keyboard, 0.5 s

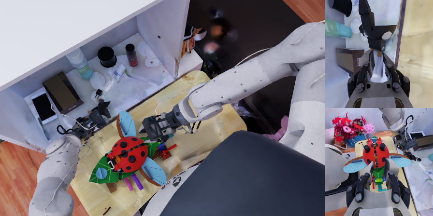R -61 902 177, -79 50 -36, -42 0 91, 27. L -304 1114 294, 20 68 70, 55 52 -66, 22. Camera 1150, 0 95 30, 100 0 0

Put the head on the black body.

L> a1 f4 w2 k4 j5 z4
